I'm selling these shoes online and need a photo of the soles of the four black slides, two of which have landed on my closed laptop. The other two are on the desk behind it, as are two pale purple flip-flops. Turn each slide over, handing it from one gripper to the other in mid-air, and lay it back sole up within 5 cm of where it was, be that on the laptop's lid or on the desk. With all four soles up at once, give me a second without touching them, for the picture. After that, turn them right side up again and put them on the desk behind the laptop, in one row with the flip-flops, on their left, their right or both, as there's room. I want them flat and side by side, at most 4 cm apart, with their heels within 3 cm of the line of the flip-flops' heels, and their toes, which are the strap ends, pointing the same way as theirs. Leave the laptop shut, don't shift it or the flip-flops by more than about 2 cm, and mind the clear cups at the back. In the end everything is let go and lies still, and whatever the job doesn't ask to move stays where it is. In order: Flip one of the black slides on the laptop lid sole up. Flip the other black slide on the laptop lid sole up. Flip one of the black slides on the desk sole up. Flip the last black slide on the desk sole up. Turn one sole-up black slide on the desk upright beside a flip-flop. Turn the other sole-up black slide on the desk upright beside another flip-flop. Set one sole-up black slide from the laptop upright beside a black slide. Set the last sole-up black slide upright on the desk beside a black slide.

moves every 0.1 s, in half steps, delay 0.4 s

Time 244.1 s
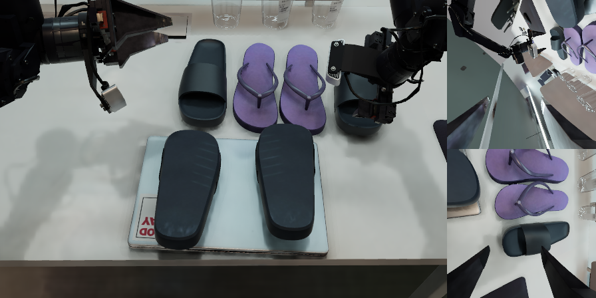C552 R562642395478590537521467592087 L482593376598506520482577561087

R449460475514530516500 L507504498530504504500
R446462477514530516500 L507504498526504503500
R445464474512530516500 L507504496524504503500
R447464475512530516500 L507504498522504502500
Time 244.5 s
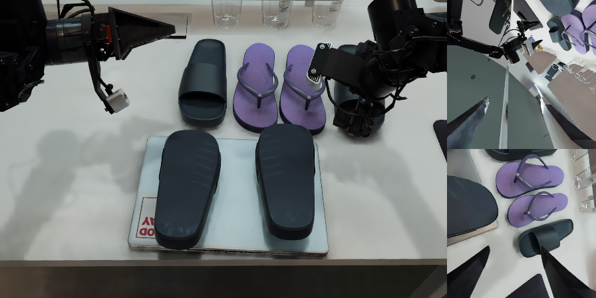C552 R553639386480588542537467587087 L483593376598505519482564575087

R447464473512530518500 L507502498514504502500
R444466472514532518500 L505502497506502500500
R445466474514530518500 L503500497
R445466474511532520500
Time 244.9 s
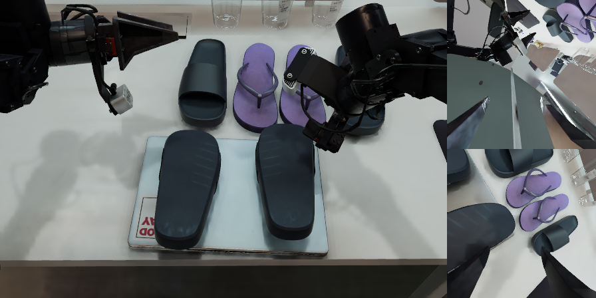C552 R541636376483586548554468578087 L484593376598503519482550585087

R444466472511532520500
R444470470512530518500
R445472468511532520500
R445472468509534519500
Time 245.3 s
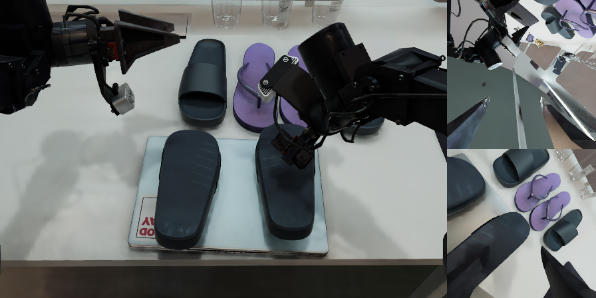C552 R531633367486584552568470567087 L485593376598503518483546587087

R446474470509532519500
R444476470509532519500
R440476469509534519500
R442476469509532519500
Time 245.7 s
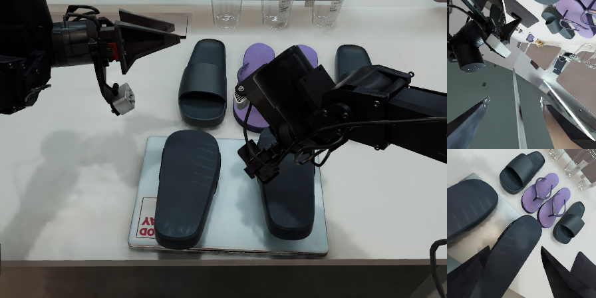C552 R521631358490582557580473554087 L485593376598503518483546587087

R444478470509532521500
R443480467509534521500
R442480469509532519500
R442486469509532519500
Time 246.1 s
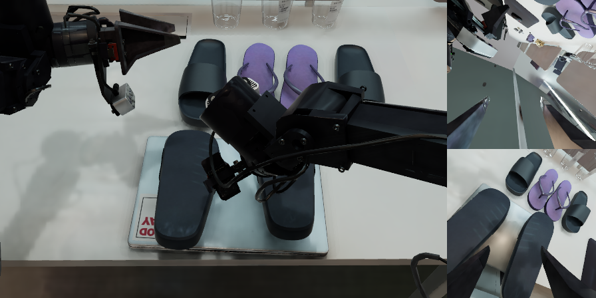C552 R510631350494580560589477540087 L485593376598503518483546587087

R444488470509532519500
R447490473509530519500
R465486486508522517500
R473490492508522517500
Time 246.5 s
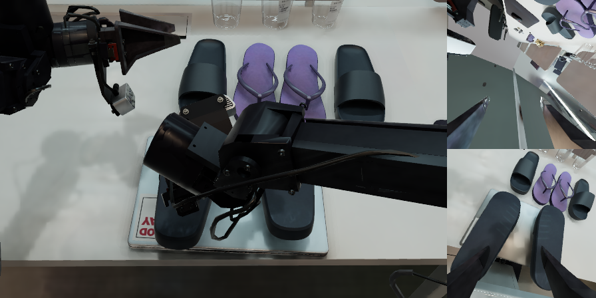C552 R501630342499579562595481526087 L485593376598503518483546587087

R473492494508522517500
R471496494508520515500
R474494497507516512500
R479490500507514512500
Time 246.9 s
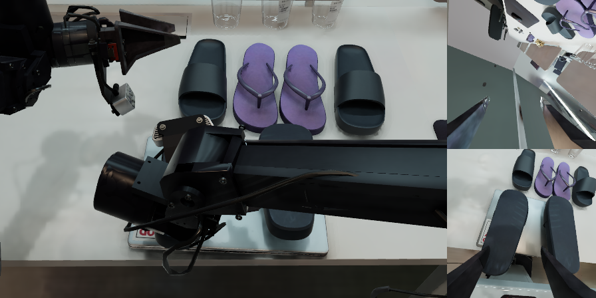C552 R492632335504577563599487509087 L485593376598503518483546587087

R483488501507512512500
R484492506507512512500
R485496508507514512500
R487498509507516512500
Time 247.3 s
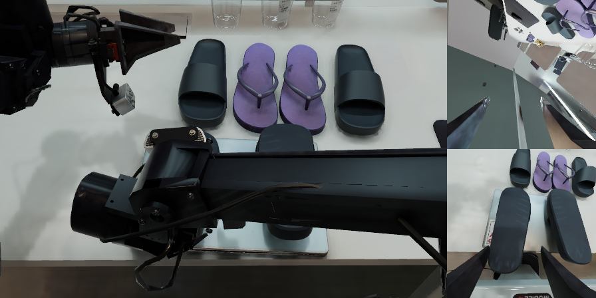C552 R488634333507577564600491500087 L485593376598503518483546587087

R489494509507514512500
R489488509507508510500
R489484509507504510500
R491484510508502508500
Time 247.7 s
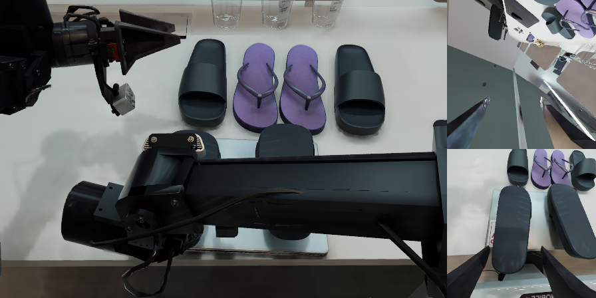C552 R487635332509577563600493494087 L485593376598503518483546587087

R491484510506502508500
R492484508506502508500
R492486506504502507500
R495490505503502505500
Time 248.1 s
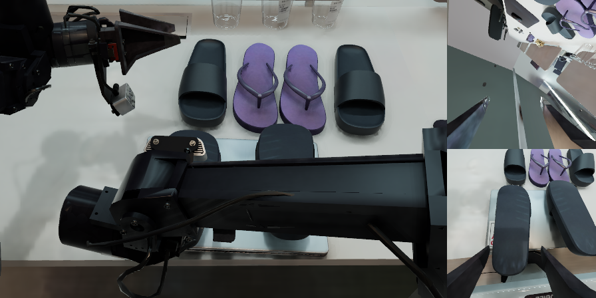C552 R487636332511577563599495489087 L485593376598503518483546587087

R497492503
R499496502
hold
hold
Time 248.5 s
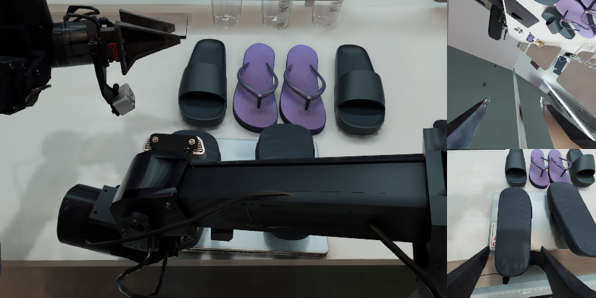C552 R486636333510575565599498488087 L485593376598503518483546587087

hold
R497520510502498499500
R495540519505498497500
R494560521
R495572519
R496558513
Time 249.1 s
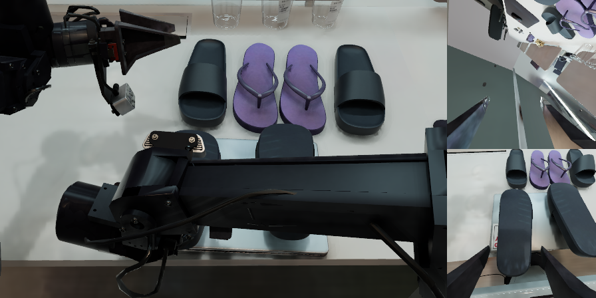C552 R485635333509575565599499488087 L485593376598503518483546587087

R496540507
R497524503
R499518502
R502512501499498496460
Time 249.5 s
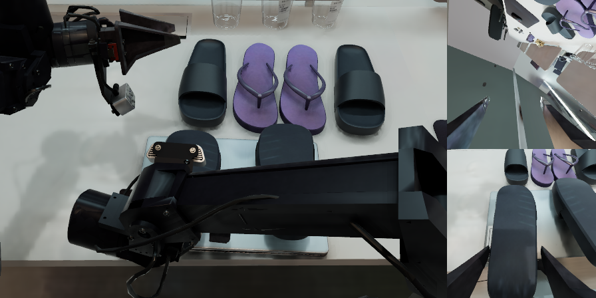C552 R485645337509574567599499487087 L485593376598503518483546587087

R502510501499498496460
R502510499499498496460
R502510499499498496460
R502510499499498496460
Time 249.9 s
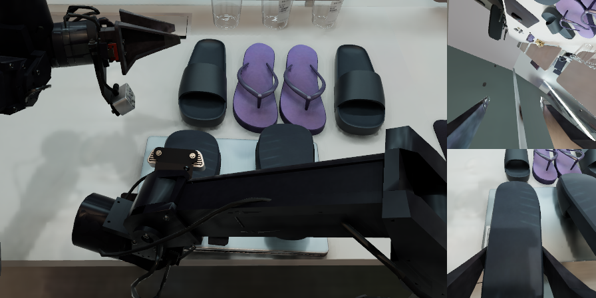C552 R485648338509573567599500488087 L485593376598503518483546587087

R502510499499498498460
R502488499
R501466496
R506442500492498506490
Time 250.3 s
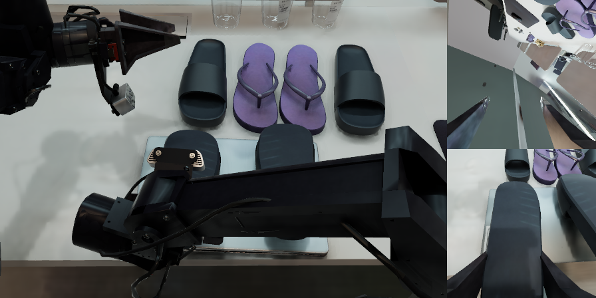C552 R485648338509573568599499488071 L485593376598503518483546587087

R510422507493500517490
R518412518491500531490
R525416524490500537490
R528426527487500538490
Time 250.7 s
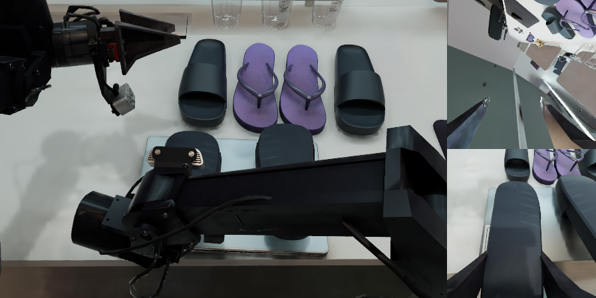C552 R485647337510574566599497489071 L485593376598503518483546587087

R526430526487498540490
R526432526486498542490
R526432526486498542490
R525432528486496542490
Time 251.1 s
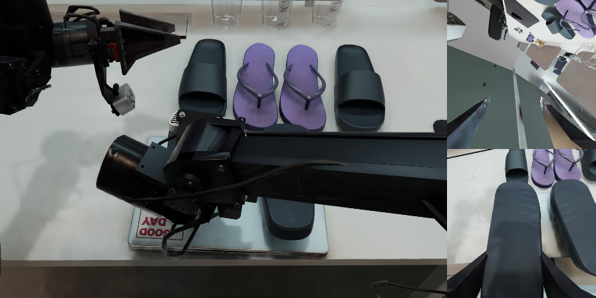C552 R490633340497580559598513488071 L485593376598503518483546587087

R525434528486496542490
R527432529487496544490
R527432529487496544490
R526430526487494544490
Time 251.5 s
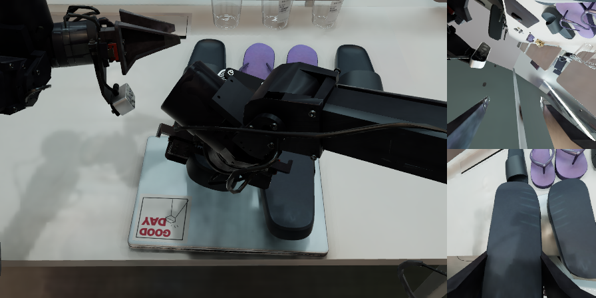C552 R498623345479584550593533484071 L485593376598503518483546587087

R524428525487494546490
R524424525489494547490
R524422525489492547490
R525422524489492545490
